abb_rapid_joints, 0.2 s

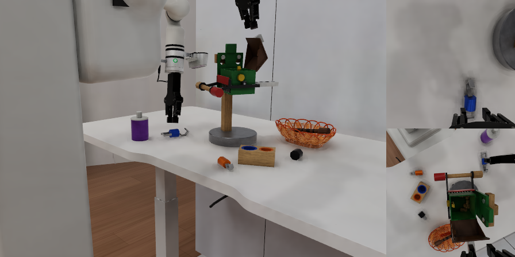R joints 112 79 -156 -55 108 82 -94, 434 -30 332, 28 -4 -96, 44 89 9, 26. L joints -64 -89 155 46 74 69 -185, 340 178 58, -18 -12 -98, -30 -94 17, 34. Camera -362 -607 282, 69 68 -24, 70 -71 0
T_ROB_R: MoveAbsJ [112.2,79.2,-156.5,-54.5,107.7,81.6,-94.3], vmax, fine, tool0;
T_ROB_R: g_MoveTo 25.9;
T_ROB_L: MoveAbsJ [-64.4,-89.3,154.7,46.0,74.5,69.3,-184.8], vmax, fine, tool0;
T_ROB_L: g_MoveTo 33.7;

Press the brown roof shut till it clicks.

T_ROB_R: MoveAbsJ [112.5,81.2,-155.8,-52.0,105.7,83.6,-95.7], vmax, fine, tool0;
T_ROB_R: g_MoveTo 24.9;
T_ROB_L: g_MoveTo 33.1;
